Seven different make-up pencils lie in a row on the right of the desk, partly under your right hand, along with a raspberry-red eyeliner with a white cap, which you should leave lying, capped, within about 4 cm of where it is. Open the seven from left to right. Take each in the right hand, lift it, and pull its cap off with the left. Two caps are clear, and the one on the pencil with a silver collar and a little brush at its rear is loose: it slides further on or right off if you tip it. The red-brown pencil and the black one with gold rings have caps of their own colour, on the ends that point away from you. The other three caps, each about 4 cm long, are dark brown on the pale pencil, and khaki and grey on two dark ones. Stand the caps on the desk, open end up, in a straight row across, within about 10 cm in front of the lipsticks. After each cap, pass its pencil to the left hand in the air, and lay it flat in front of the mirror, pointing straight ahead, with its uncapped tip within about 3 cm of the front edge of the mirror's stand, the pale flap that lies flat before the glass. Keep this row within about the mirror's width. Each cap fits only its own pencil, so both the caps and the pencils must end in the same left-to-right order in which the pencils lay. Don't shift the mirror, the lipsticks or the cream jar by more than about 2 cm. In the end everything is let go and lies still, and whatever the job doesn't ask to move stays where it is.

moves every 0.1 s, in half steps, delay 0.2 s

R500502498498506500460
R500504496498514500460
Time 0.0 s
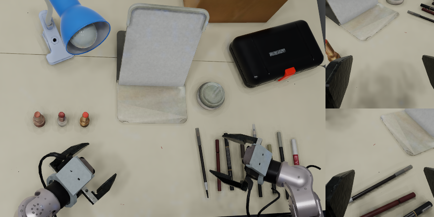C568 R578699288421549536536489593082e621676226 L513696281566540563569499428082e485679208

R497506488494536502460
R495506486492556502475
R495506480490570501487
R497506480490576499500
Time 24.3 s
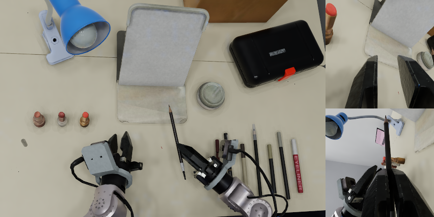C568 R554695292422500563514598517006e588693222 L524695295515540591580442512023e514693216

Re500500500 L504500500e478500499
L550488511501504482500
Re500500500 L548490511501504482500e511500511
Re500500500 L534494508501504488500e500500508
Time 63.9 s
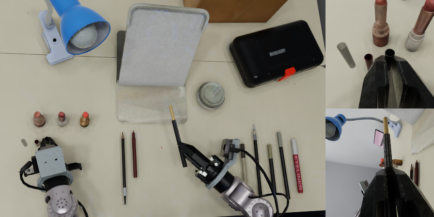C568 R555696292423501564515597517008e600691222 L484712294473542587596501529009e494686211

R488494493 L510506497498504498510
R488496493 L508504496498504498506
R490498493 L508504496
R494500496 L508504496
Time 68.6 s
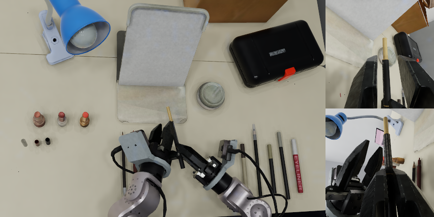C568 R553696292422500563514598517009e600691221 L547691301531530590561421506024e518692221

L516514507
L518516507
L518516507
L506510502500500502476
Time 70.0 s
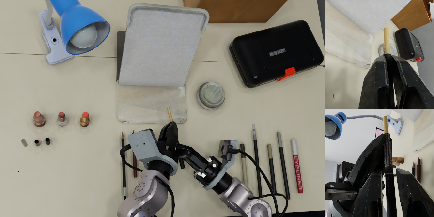C568 R554696291422500562513598517017e600691221 L552695302531531590561421506009e518692223

hold
hold
hold
R516496503
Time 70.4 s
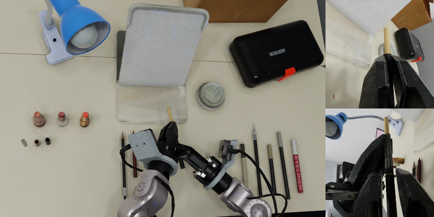C568 R554696292422500563514598517017e600691221 L552695302531531590561421506009e518692223

R532494506500500498500
R564498499501504478500
R586502495502510460500
R595508479505514438500 L500504500500500504493
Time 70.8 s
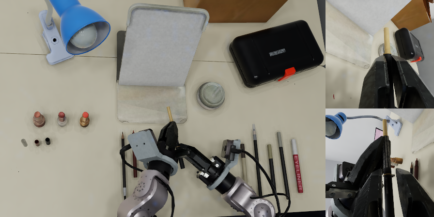C568 R557696292422502563517597518017e603690221 L552695302531530590561421506009e518692223

R592510471508516426500 L498506498498500506493
R592512467508516418507 L486518491493504528493
R594514469511518412507 L477530485486506545493
R598514471511518412500 L469540478481508563493
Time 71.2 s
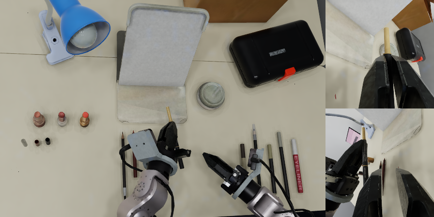C568 R572700287432529568552584516018e612686214 L551696302530532590564423506009e517692223

R600514471511520410500 L467546474476510571493
R602512471511520410500 L461548472476510577493
R604512469511520410500 L460550470474510579493
R589508477510516424500 L461546474476508569493
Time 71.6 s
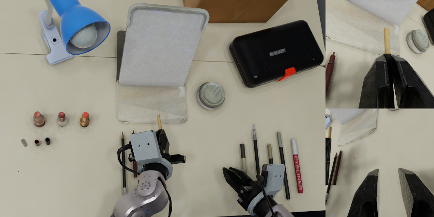C568 R588704280461555574588546512023e617680205 L546702298519552583587453509009e513691226

R575504482509512436500 L467544478481506559493
R547502490506508462500 L477546485486504537493
R528500497505506478500 L486544493493502520493
R514498501503504490500 L488536499498498508493
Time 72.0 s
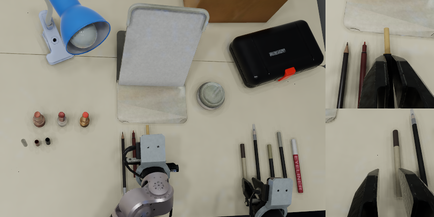C568 R601707275491562578600507506023e619677199 L540709294501566576599490507009e512689230

R512500499500502494500 L494530502
R510498499 L494518504
R510500499 L494510504
R510498501 L494504504500498502514
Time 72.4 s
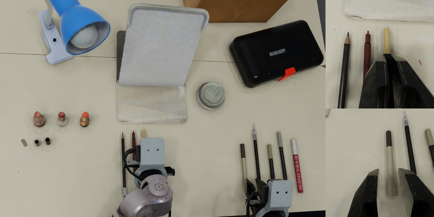C568 R602706275495561579600502506023e619676198 L540715293498567574600496507009e511690230

R508498500 L492502502500498502510
R506500500 L492502502500498502506
L494500502
hold
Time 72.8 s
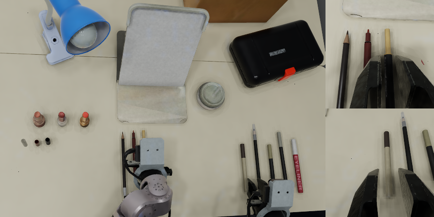C568 R603706275496561579600500505023e619676198 L539716293498567574600496507018e511690229

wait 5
R500508500 L504492502504502500500
R500516502 L508482504510504501500
R498534504 L520458507522508499500
R496548506 L530438510530512500500
